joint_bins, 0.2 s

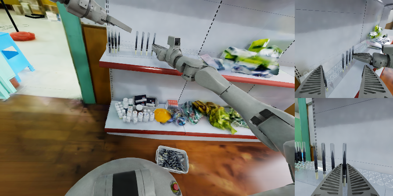R joints -16 -57 -34 -107 67 -15 -17, 784 -204 814, 96 27 -6, 27 -96 -1, 9. L joints -26 38 43 -84 -58 58 -29, 726 -4 911, 53 -74 -41, -81 -59 0, 119. Base. Head -14 42. Camera 46 14 1047, 72 -23 -65, -19 -97 14

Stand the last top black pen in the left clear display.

128 128 128 128 128 128 128 56 128 128 128 128 128 128 128 254 128 128 128 128 128
